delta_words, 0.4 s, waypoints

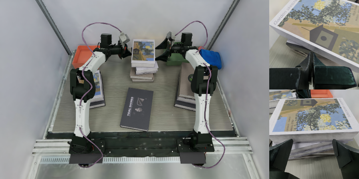R 142 680 680, -99 9 11, 11 0 99, 93. L -41 688 684, 86 33 39, 41 1 -91, 0. Camera 853, -1 87 50, 100 2 0

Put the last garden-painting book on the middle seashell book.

R left 30 up 13 near 15 tipaway 2 ccw 4 tipleft 1 open 1 L right 28 up 14 near 12 tipaway 1 cw 4 tipright 2
